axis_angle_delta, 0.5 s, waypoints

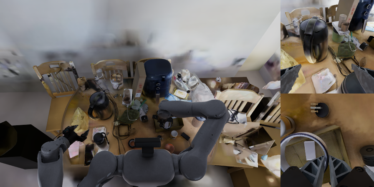R 363 -115 125, 8 4 -100, 21 98 6, 4. L 249 403 305, 75 -32 -57, -37 -93 3, 83. Camera -148 17 1300, 55 2 -83, -1 -100 -2

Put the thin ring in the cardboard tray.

right position: 5.6 -9.1 -1.8; rotation: -0.07 0.20 -0.98 23.7; gripper: 0.0
